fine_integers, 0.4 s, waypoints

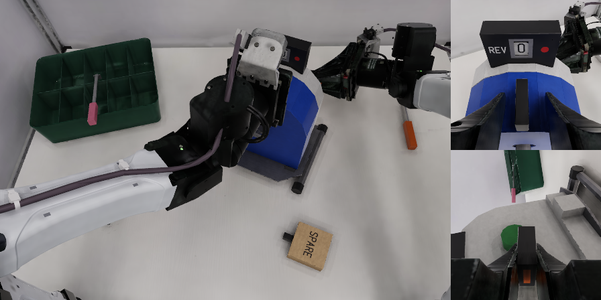R 486 -126 154, 39 88 -26, -10 -24 -97, 16. L 385 -33 263, 91 -41 -11, -41 -91 1, 41. Camera -3 6 703, 50 7 -86, 4 -100 -5
48604,-12560,15440,-18065,3774,-2884,1595,38496,-3321,26266,20964,-4415,18812,4099

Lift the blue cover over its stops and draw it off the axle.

48604,-12560,15445,-18059,3767,-2890,340,38905,-3263,26374,20872,-4447,18934,3994
